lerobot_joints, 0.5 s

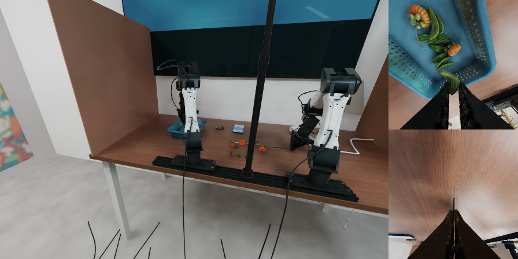R joints -9 109 63 -50 -18 74, 302 -245 21, -4 31 -95, -99 -11 1, 1. L joints 24 113 90 -73 0 58, 318 394 107, -7 -4 -100, -56 -83 7, 17. Camera -597 77 459, 89 25 -38, 27 -96 0
{"right_j1.pos": -8.7, "right_j2.pos": 109.0, "right_j3.pos": 63.3, "right_j4.pos": -49.7, "right_j5.pos": -17.9, "right_j6.pos": 73.7, "right_grip.pos": 1, "left_j1.pos": 24.4, "left_j2.pos": 112.9, "left_j3.pos": 90.1, "left_j4.pos": -72.5, "left_j5.pos": -0.4, "left_j6.pos": 58.1, "left_grip.pos": 19}

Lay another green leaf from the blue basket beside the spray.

{"right_j1.pos": -8.7, "right_j2.pos": 109.0, "right_j3.pos": 63.3, "right_j4.pos": -49.7, "right_j5.pos": -17.9, "right_j6.pos": 73.7, "right_grip.pos": 0, "left_j1.pos": 23.6, "left_j2.pos": 110.4, "left_j3.pos": 90.9, "left_j4.pos": -72.3, "left_j5.pos": -0.5, "left_j6.pos": 57.4, "left_grip.pos": 16}
